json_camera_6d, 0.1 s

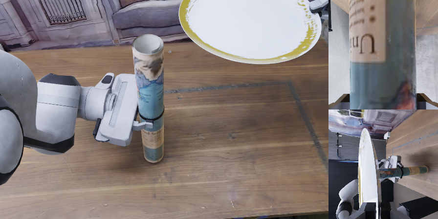R 287 -187 598, -92 29 24, 37 54 76, 5. L -32 5 795, 99 13 -9, 16 -80 58, 60. Camera 875, 0 -61 -79
{"right": {"position": [0.287, -0.187, 0.598], "rotation": [-0.092, -0.790, 0.606, 0.370, 0.538, 0.757], "gripper": 0.005}, "left": {"position": [-0.032, 0.005, 0.795], "rotation": [-0.001, 0.582, 0.813, 0.156, -0.803, 0.575], "gripper": 0.060}}

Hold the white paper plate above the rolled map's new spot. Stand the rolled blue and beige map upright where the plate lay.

{"right": {"position": [0.287, -0.187, 0.598], "rotation": [-0.093, -0.789, 0.607, 0.370, 0.539, 0.757], "gripper": 0.000}, "left": {"position": [-0.031, 0.005, 0.794], "rotation": [0.001, 0.618, 0.786, 0.119, -0.781, 0.613], "gripper": 0.019}}
